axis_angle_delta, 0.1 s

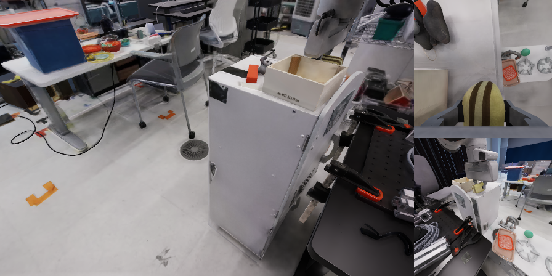R 495 -87 36, 0 0 -100, -4 -100 0, 42. Camera 360 537 239, 50 -57 -65, -75 -66 -1

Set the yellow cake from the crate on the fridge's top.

position: 0.1 0.0 -0.4; gripper: 6.9
